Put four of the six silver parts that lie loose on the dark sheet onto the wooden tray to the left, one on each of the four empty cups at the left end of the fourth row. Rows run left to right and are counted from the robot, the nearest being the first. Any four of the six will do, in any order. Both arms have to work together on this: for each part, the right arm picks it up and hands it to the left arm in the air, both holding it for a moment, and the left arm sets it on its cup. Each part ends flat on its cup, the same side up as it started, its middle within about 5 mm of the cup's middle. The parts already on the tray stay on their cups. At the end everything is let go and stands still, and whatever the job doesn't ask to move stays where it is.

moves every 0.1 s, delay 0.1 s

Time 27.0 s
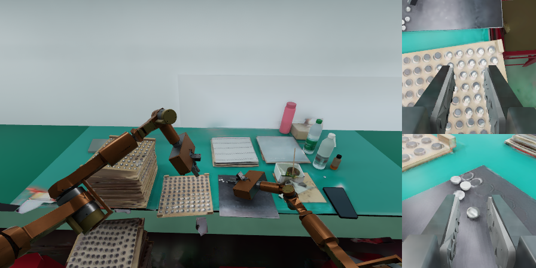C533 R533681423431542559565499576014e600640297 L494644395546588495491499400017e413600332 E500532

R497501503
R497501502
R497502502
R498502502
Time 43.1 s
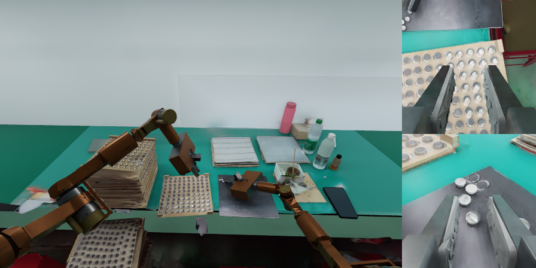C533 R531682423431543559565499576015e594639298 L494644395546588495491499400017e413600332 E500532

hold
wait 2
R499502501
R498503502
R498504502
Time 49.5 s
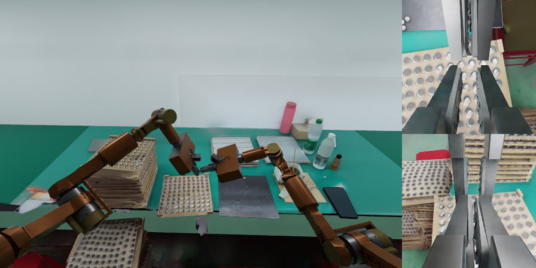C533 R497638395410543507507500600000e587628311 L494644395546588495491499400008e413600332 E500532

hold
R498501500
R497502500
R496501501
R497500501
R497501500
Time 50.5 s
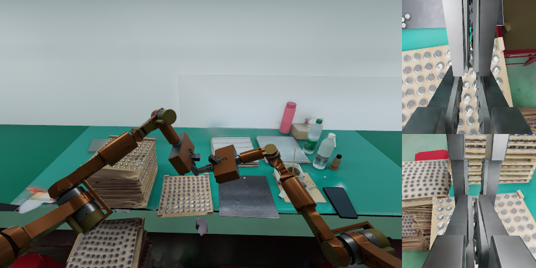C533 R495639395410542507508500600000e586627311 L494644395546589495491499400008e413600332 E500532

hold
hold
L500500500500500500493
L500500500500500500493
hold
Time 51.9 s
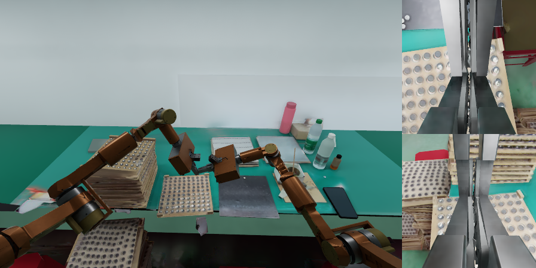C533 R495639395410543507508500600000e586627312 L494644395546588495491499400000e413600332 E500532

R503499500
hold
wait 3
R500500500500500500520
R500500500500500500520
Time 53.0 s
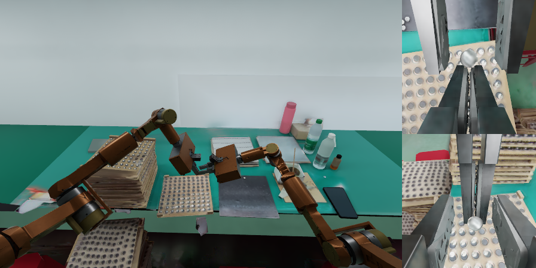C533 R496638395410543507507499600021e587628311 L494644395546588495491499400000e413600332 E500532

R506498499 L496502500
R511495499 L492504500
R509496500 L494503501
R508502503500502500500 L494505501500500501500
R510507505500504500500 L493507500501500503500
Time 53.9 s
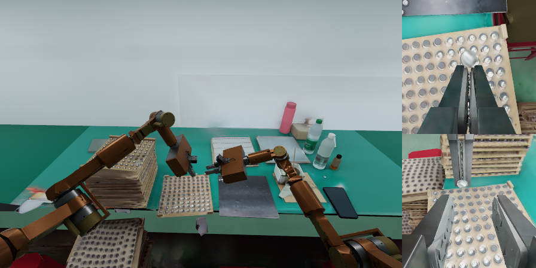C533 R503640396410542512513499599021e590630309 L490647395543590497492500400000e411602331 E500532

R511508505500505500500 L493507500501500503500
R509507504500503500500 L493506501500500503500
R508508505500503500500 L494506501500500503500
R508509506500504500500 L494507500501499503500
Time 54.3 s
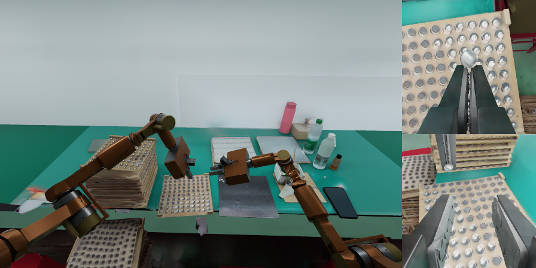C533 R507643399411542518520500598021e592633306 L486650396538592498492501400000e410602331 E500532

R508510506500505500500e498506492 L494508500501499503500e495500501
R508510506500505500500e498505492 L494509501500500503500e496498502
R508510506500504500500 L494508501501500503500
R508510506500504500500 L494508501501499503500
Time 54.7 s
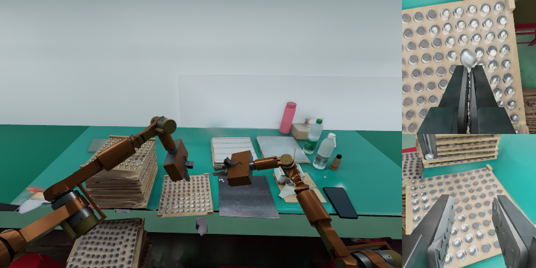C533 R512647402413542524527499596021e593635304 L484654396533594499492501400000e409602331 E500532

R509510506500504500500 L494508500500500503500
R508509505500504500500 L494507500500500503500
R507509506500504500500 L495507501501499503500
R507511506500504500500 L495508500501500503500
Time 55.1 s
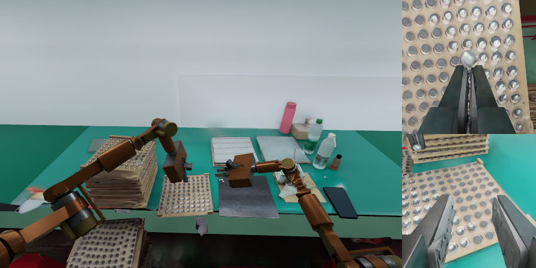C533 R515651404414542529532499595021e594637302 L481657396529596500493502400000e409603331 E500532

R507511506500505500500 L495509500500500503500
R508510506500505500500 L495509501500499503500
R508510506500504500500 L495508501501500504500
R507510506500504500500 L494508500501500504500
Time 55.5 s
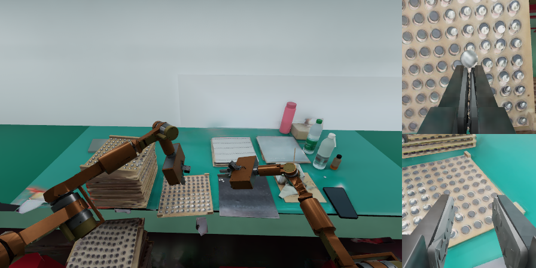C533 R518655407416542535538499593021e595638300 L479660397525597501494503400000e409603331 E500532

R508510506500504500500 L495508500501500503500
R507509506500504500500 L495508500500500502500
R506510506500504500500 L495508500500499503500
R506511506500504500500 L496508500501499503500
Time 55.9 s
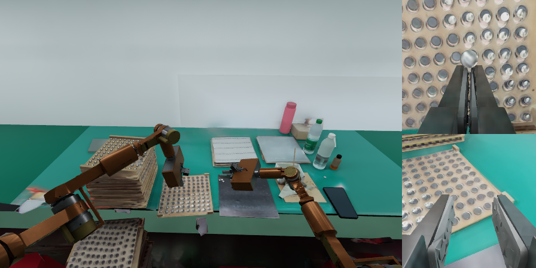C533 R521659410419542540544499590021e595639298 L476664397520598502494503400000e410604330 E500532

R507511506500504500500 L496508500501500503500
R507510506500504500500 L495509500500500503500
R506510507500504500500 L495508500500500503500
R506511507500505500500 L495508501501500503500
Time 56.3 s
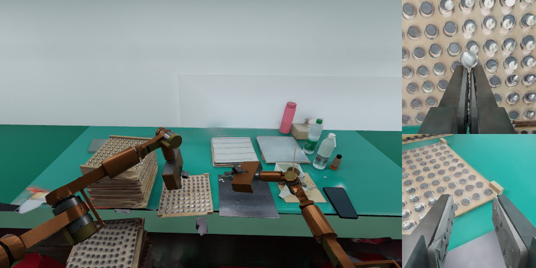C533 R524663413421542545549499587021e595640297 L474667397515599503494504400000e410605329 E500532

R507511506500505500500 L495508501501500503500
R506510505500504500500 L496508500501499503500
R504510506500504500500 L496508500501499503500
R503510506500504500500 L496509500500500503500e501497501
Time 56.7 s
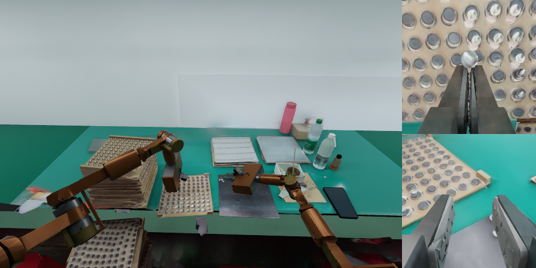C533 R527667416424542550554499584021e595641296 L472670398511599505494505400000e411605329 E500532

R504510506500503500500 L497508500500500503500e501496502
R503509506500503500500 L497507500501500503500
R502508505500503500500 L497506501501500502500
R502508504500503500500 L497506500500499502500
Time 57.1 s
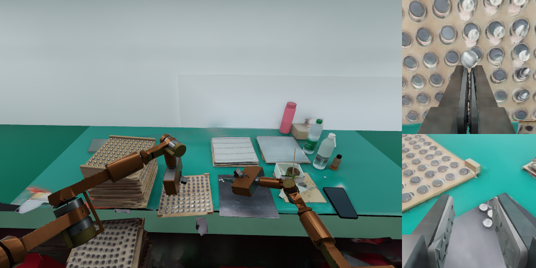C533 R528673418427542554559499581021e594641295 L471674397507600505494506400000e412605329 E500532

R502507504500503500500 L498505500
R502506504 L499505500500500502500
R502505503500502500500 L498505500
R502504503 L499504500501500501500
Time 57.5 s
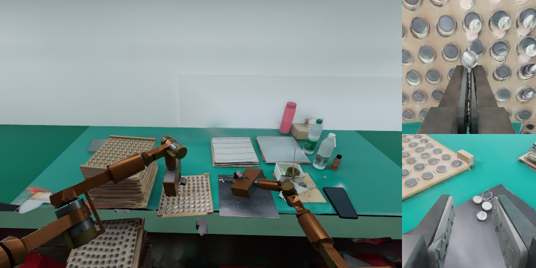C533 R529676420429542556562499578021e593641295 L469676397504600505495506400000e413605329 E500532

R501504503500502500500 L499503500
R501504503 L498503500500500502500
R501504502500502500500 L499503500
R501503501 L500502500
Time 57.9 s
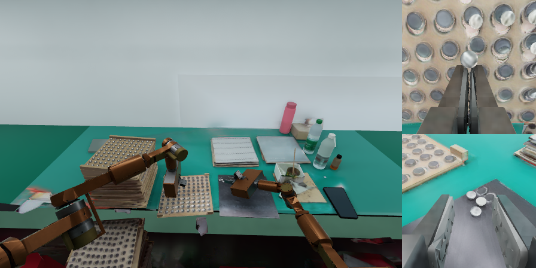C533 R530678421430542558564499577021e592641295 L469678398502600506495506400000e413605328 E500532

R500502501 L500502500
R499502502 L500503500
R499502502 L500504500
R498502502 L500504500
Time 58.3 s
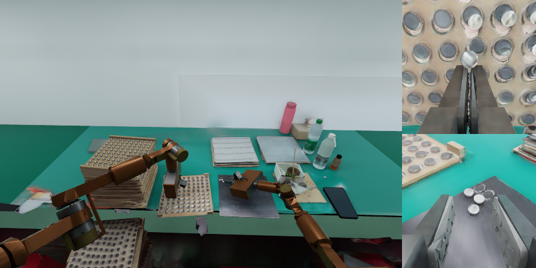C533 R530679422431542559565499576021e592640295 L469679398502600506495506400000e414605328 E500532

R498503502 L500504500500500501500
R498503502 L500504500e500496502
R499503502 L500504500e498497502
R498502502 L500504500
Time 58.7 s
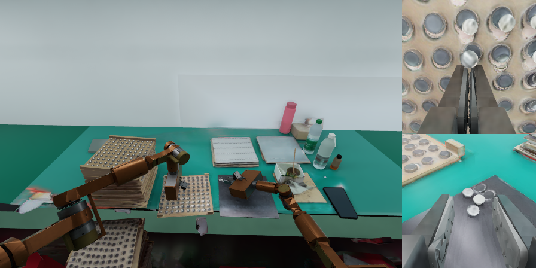C533 R529680422431542559565499576021e591640296 L469681397501600506494506400000e415605328 E500532

R498502501 L500503500
L500502500
hold
hold
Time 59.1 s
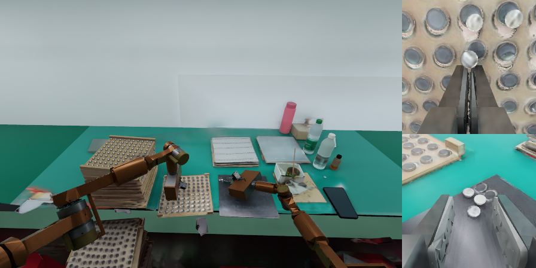C533 R528681423431542559565499576021e590639297 L469682398501600506495506400000e414605328 E500532

hold
R499501501500500500493 L500501499
R498502502500500500493 L499502499
R498502503 L500503499
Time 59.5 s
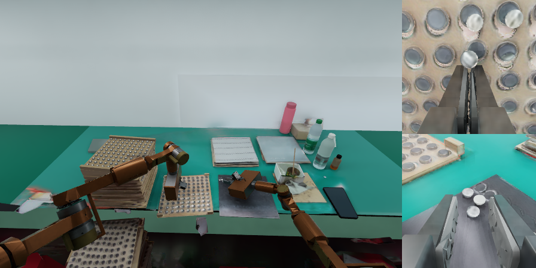C533 R528681423431542559565499576016e590639297 L469682398501600506495506400000e414605328 E500532

R498502503 L500503499
R497502502 L500502499
R497501502 L500502499
R498501503 L500503499
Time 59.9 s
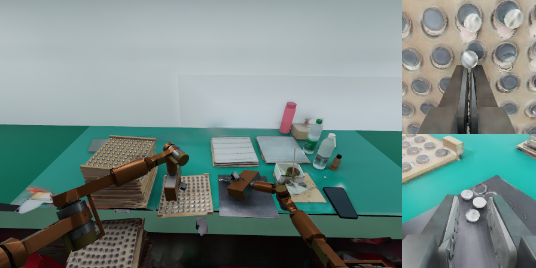C533 R527682424431542559565499576015e590638298 L468683397501600506494506400000e414605328 E500532

R498502502 L500502499
hold
hold
hold
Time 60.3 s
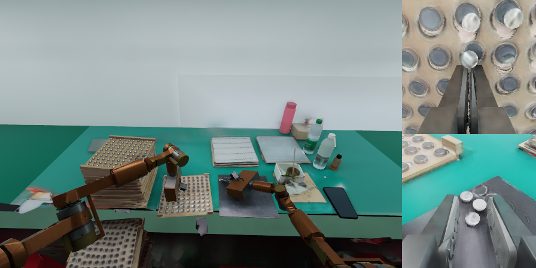C533 R526683425431542559565499576015e589637299 L468683397501600506494506400000e414606328 E500532

hold
R499501501 L500502500
R498502501 L500504500
R498502502 L500504499
R499503502 L500504499
R499502501 L501503500
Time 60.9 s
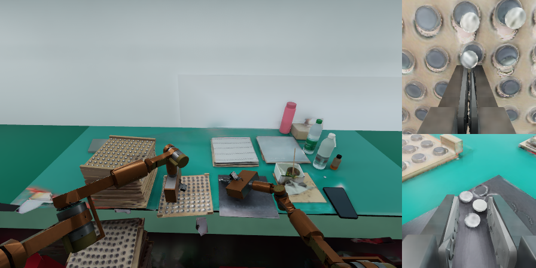C533 R526684425431542559565499576015e589637300 L468685397501600506495506400000e414606327 E500532

R499502500
R500503500
hold
hold
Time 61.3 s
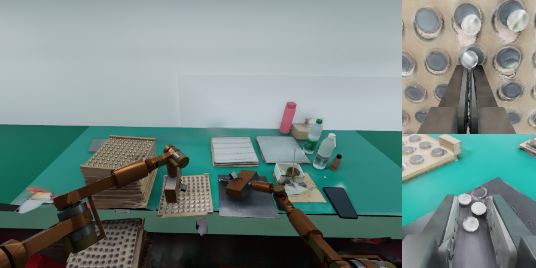C533 R525684426431542559565499576015e588636301 L469685397501600507495507400000e415606327 E500532

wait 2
R507490493
R515479486
R509490491
R501502498
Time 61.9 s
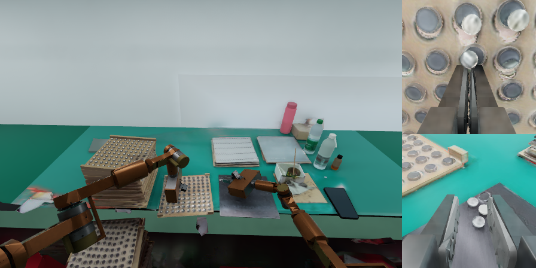C533 R528679423431542559565500576015e590639297 L469685397501600507495507400000e415606327 E500532

R498503501
R498503502
R498503502
R498503502
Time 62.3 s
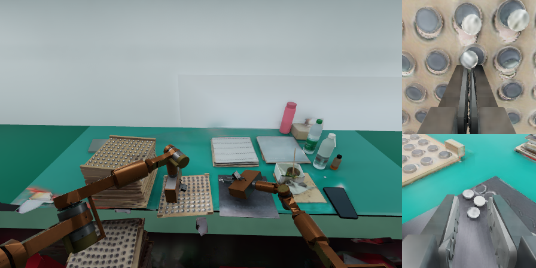C533 R528681423431542559565499576015e591639297 L469685397501600507495507400000e415606327 E500532

R498503502
R498502502
R499501501
hold
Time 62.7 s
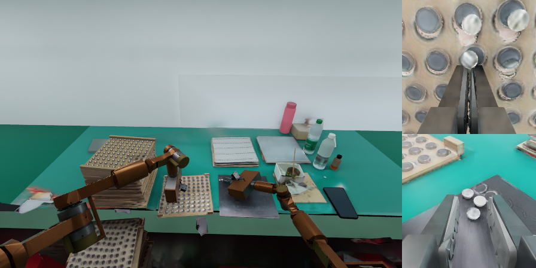C533 R528682424431542559565499576015e590639298 L469685397501600507495507400000e415606327 E500532

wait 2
R499501501
R498502502
R497502503
R498502502
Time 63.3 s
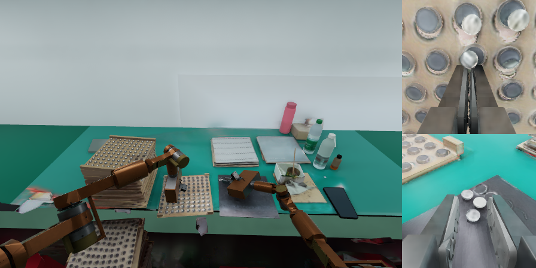C533 R527682424431542559565499576015e590638298 L469685397501600507495507400000e415606327 E500532

hold
hold
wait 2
R499502501
R498503502
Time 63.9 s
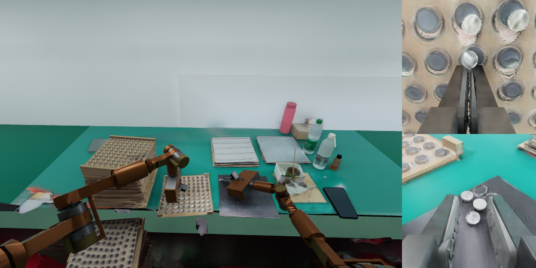C533 R527683425431542559565499576015e589638299 L469685397501600507495507400000e415606327 E500532

R498503502
R499503501
R499503501
R500502500
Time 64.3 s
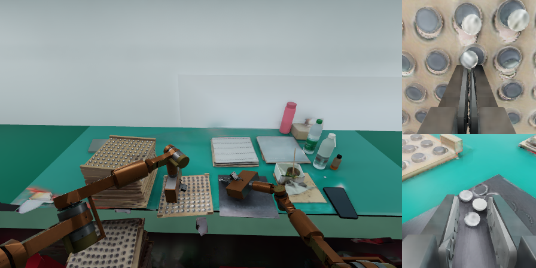C533 R526684425431542559565499576015e589637300 L469685397501600507495507400000e415606327 E500532

hold
hold
hold
R500500500500500500486 L499500499500500501514
R500500500500500500486 L499500499500500501513
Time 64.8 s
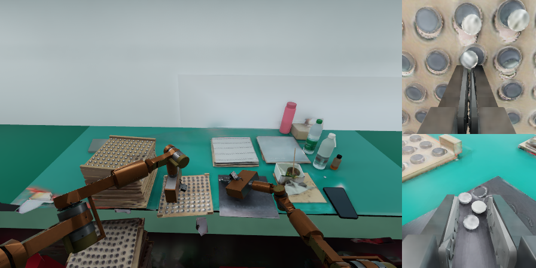C533 R526684426431542559565499576007e588636301 L469685397500600507495507400005e415606327 E500532

hold
hold
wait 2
R500492500 L500492500
R500485500 L501485500
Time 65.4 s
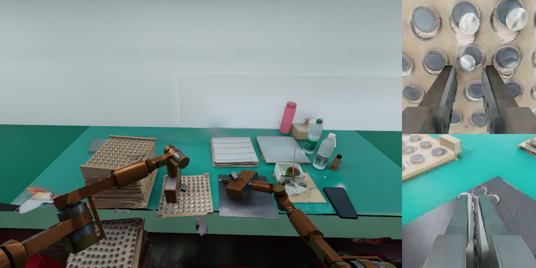C533 R526683426431542559565499576000e589637300 L469685397500600506494506400014e415606327 E500532

R495483492500495500500 L507485499500500496500
R491483484500491500500 L512485501499500493500
R487480478500487500500 L518483500498501491500
R484475474500485500500 L522478500498501488500
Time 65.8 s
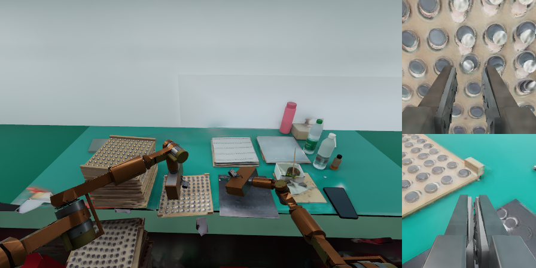C533 R522676420425542552557500582000e590637300 L473678396507600505494505400014e413605328 E500532

R484474472500485500500 L522477500498501488500
R484474472500484500500 L521478500497501488500
R484473473500484500500 L523478500497501488500
R484472474500485500500 L523478500498501488500
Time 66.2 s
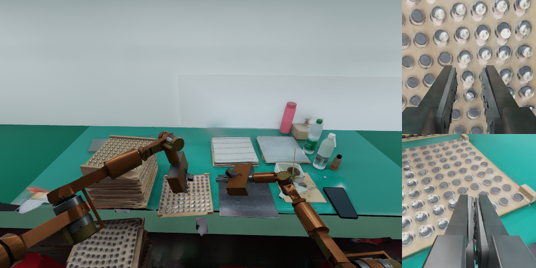C533 R515666408415542532536500593000e592637301 L482669396525597501494502400014e411604330 E500532

R484473473500485500500 L523478500498501488500
R484473472500484500500 L523477499498501488500
R487478478500487500500 L518482499498501490500
R490483485501491500500 L514487500498500493500
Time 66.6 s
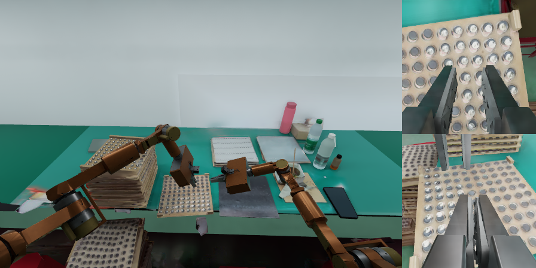C533 R508655397411542514516501599000e592634305 L491660396540592497493500400014e411602331 E500532

R493491493501496500500 L509492500499500497500
R496498499 L504497500
R497500501 L503499500
R496500501 L503498500
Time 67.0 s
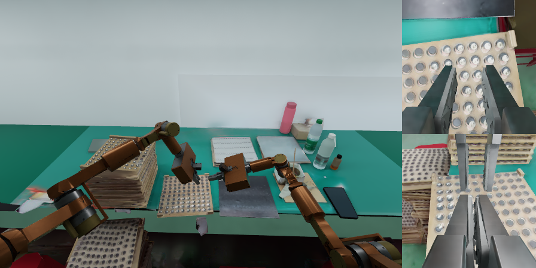C533 R506650394410542508508499600000e591632307 L495656396546589496492499400014e412601331 E500532

R496500501 L503498499
R496500500 L503499500
R496500500 L503499500
R496500501 L503498499
